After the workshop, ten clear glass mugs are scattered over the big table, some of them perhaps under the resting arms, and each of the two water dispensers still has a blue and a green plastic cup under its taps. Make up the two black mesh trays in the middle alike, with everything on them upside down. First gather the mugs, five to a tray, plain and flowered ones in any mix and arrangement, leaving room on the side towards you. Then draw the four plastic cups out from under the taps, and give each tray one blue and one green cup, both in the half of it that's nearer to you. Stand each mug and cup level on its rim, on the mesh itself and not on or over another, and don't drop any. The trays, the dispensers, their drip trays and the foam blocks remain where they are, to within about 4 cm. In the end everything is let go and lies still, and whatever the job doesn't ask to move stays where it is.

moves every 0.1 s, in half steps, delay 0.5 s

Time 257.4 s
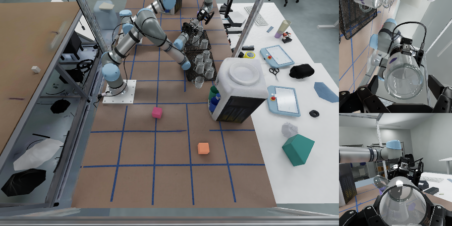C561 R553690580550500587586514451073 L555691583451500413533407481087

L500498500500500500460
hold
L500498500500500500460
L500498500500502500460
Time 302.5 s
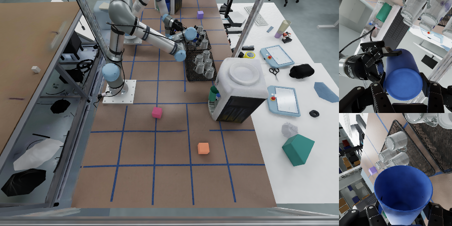C561 R545692543513558580448573456069 L541690546565500424564554555060

R517492472502500500517 L494500510
R523492463 L486500518
R525492459 L479500526
R527492457 L471500533
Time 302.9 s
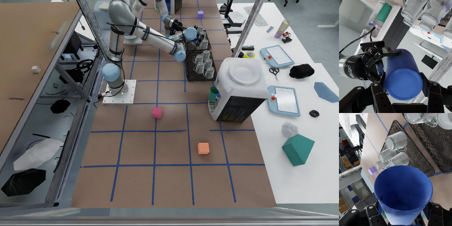C561 R545692543513558580448573456069 L541690546565500424564554555060

R527492457 L473502537504500502490
R527492457498500498500 L475504539508500506490
R525494455494500492500 L487512538518500516490
R521496454490500486500 L497520536529500525490
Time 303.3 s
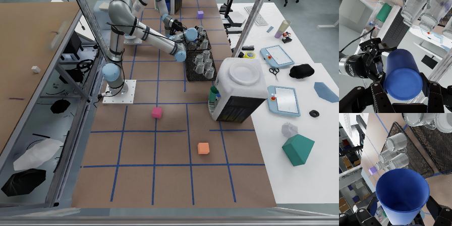C561 R546691540513558581448573456087 L540690547565500424564554555060

R519502452486500480500 L507528534539500533490
R517506452481500474500 L513532532543500537490
R515510450477500470500 L515536532547500541490
R513512450475500469500 L515538530547502541490
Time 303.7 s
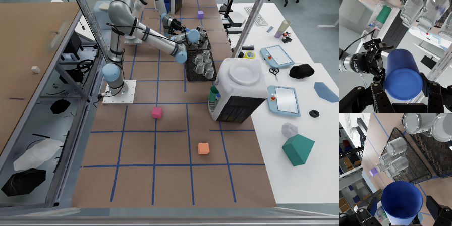C561 R549690536513558581448573456087 L538691551565502424563554556060

R513512450473500467500 L515538530549502543490
R511512450471500467500 L513538528549502543490
R511512450471500467500 L515536530549502541490
R511512450471500467500 L515534530549502541490
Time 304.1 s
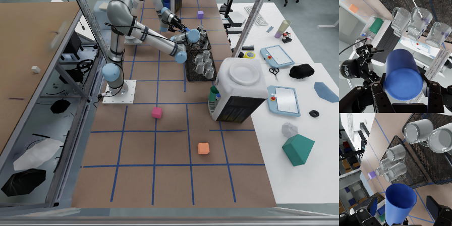C561 R551690530518561577455575451087 L539694555564524427555553565060

R511512450471500467500 L515534530549502541490
R511512450471500467500 L515532530549502541490
R511512450469500467491 L515532530549500541490
R511512450469498467491 L517530532549500541490
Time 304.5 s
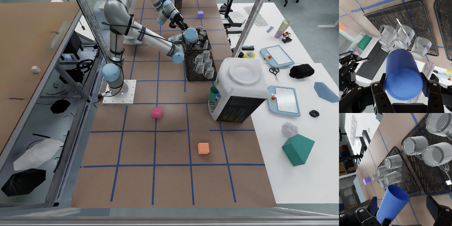C561 R552692525526566571464574444087 L541699559558546433547549574060

R511512450469498467491 L517530532549500541490
R511512452469498467490 L517530532549500541490
R511512452469498467500 L517532530549500541490
R511512452467498469500 L517534530547500539490
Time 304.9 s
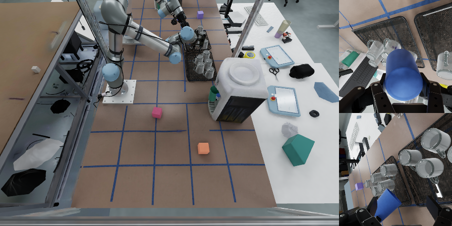C561 R553693519535570563474572435087 L544703562548568444539540583060

R509512452467498469500 L517536528545502539490
R509512450467498469500 L517536528543502537490
R509512450467498469500 L515538528541500535490
R509510450467500469500 L515538526539500533490
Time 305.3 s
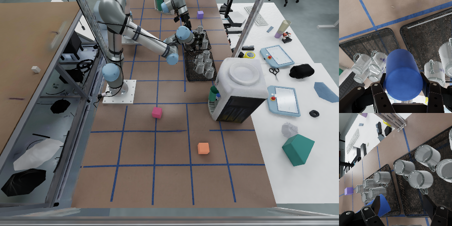C561 R555695513545571554484566426078 L546707566535585460533529590060

R511510452465500471500 L513540524537500531490
R511510452465500471500 L512540522533500527490
R511512452465500471500 L510542518527500523490
R509514452465498473500 L508544514520500518490
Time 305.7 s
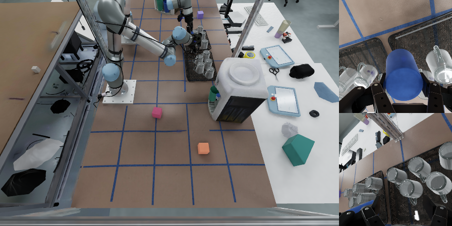C561 R556696507554571545493557418077 L548712569520595477530516594060

R507512464474498479500 L506534508514500512490
R507512464476500481500 L504534506508500508490
R507510468476500483500 L502534502506500504490
R505510470478500484500 L502530502
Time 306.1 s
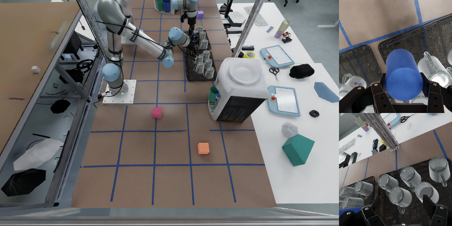C561 R557697502563569535499545411077 L550716572507599492528506596060

R505510470478500484500 L500528500
R505510470478500484500 L500526500
R505510472480500484500 L498524500
R505510476482500486500 L498520500
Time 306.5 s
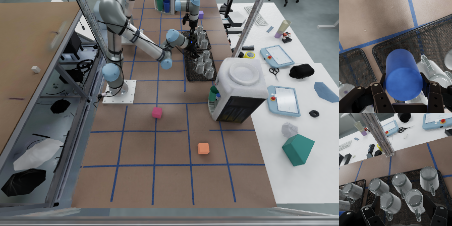C561 R558698497570566527504534406077 L550721574501600499528501596060

R506508478484500488500 L500518500
R506508480484500488500 L500516500
R504508480486500490500 L500514500
R504508482486500490500 L498512500
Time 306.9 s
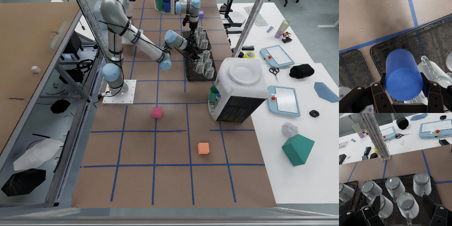C561 R558699493574564520506524403077 L551724574500600500528500596060

R504508482488500492500 L498510500
R504508484488500492500 L498510500
R504508486490500494500 L498508500
R504506488490500494500 L498508500
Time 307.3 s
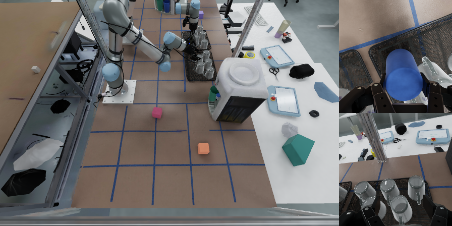C561 R559699490578561516507517402077 L551726574500600500528500596060

R504506488492500494500 L500508500
R502506490492500496500 L500506500
R502506490494500496500 L500506500500500500514
R502506492494500496500 L498506500500500500514
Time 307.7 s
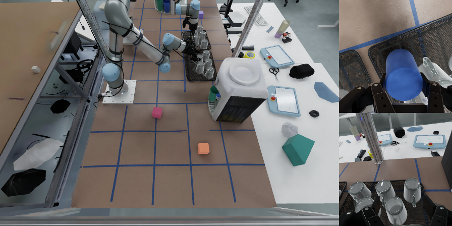C561 R559700488580558513507512401077 L551727574500600500528500596060

R502506492494500496500 L498506500500500500514
R502506492494500496500 L498504500500500500514
R502506492494500496500 L498504500500500500511
R502506492494500496500
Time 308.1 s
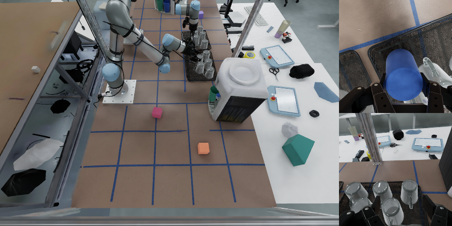C561 R559700487582557511508508401077 L551728574500600500528500596060

R502506492494500496500
R504506492494500496500
R504506492492500496500 L502500500
R504506492492500496500
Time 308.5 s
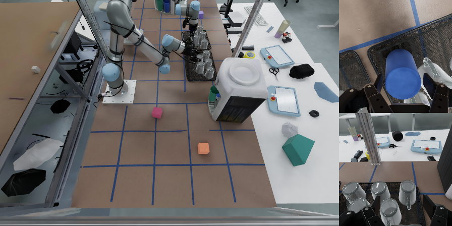C561 R560700486583555509508505400077 L551728574500600500528500596074

R502506494494500498500
R502506496
R500504496
R500504498
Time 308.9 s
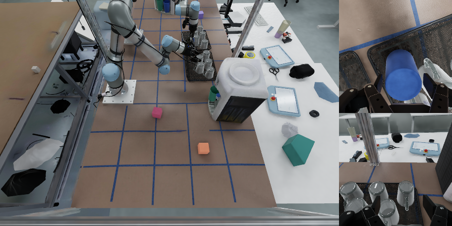C561 R560700485584554508508503400077 L550729574500600500528500596074

R500504498
hold
hold
hold
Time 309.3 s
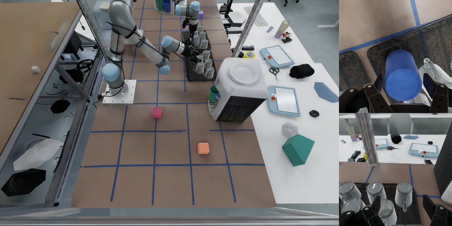C561 R560701484585553507508500400077 L551729574500600500528500596074

hold
hold
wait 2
R508504484
R525518435500500502500
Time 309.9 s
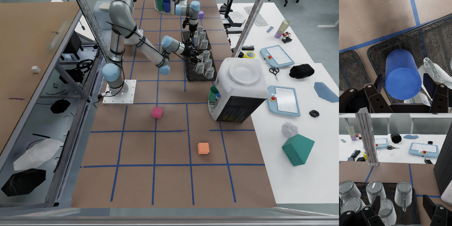C561 R560701484584553506508500400077 L551729574500600500528500596074

R543538365
R555556289498500504500
R556568221
R541556265
R526556239
R508550236502500498500
R502536292
R490532300502500496500
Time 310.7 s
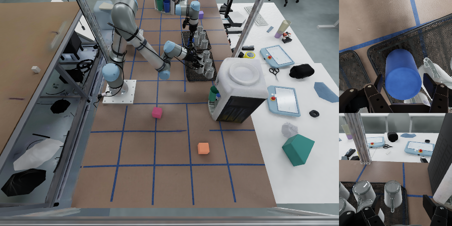C561 R564705470584554506508500400077 L551729574500600500528500596074

R487522344
R488514390
R493508432
R495504464
